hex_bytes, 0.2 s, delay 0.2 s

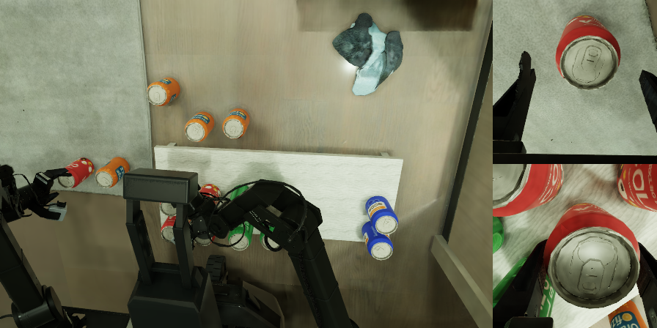R -215 849 -466, -23 94 -24, -71 0 70, 66. L -653 869 -429, 15 99 -8, -51 0 -86, 87. Camera 1014, -11 92 -37, 99 11 0

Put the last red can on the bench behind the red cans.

7FC8087F98008008002227DA80D9438027F8805220
